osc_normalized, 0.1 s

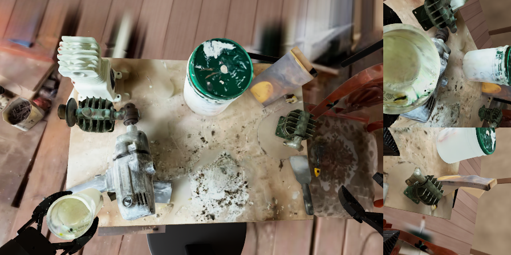R 258 -322 234, 77 25 -59, 29 -96 -3, 105. L 200 392 206, 56 -53 -63, -69 -72 0, 82. Camera 288 199 859, 17 -12 -98, -1 -99 12

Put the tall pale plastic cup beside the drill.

[0.000, 0.000, 0.000, 0.000, 0.000, 0.000, -1.00, -0.039, 0.021, -0.073, 0.000, 0.000, 0.000, 0.21]
